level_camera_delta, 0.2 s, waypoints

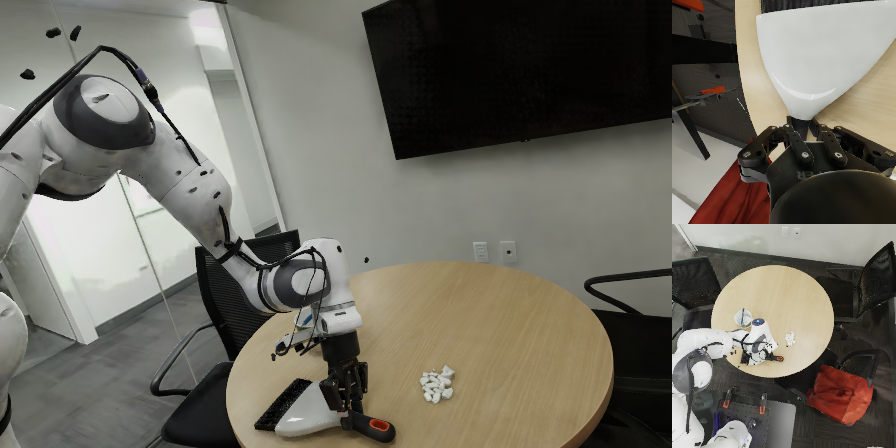R -92 537 614, -3 92 -39, 48 35 80, 36. Camera 560, -6 25 97, 97 23 0

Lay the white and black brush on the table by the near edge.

R499500498499500500465
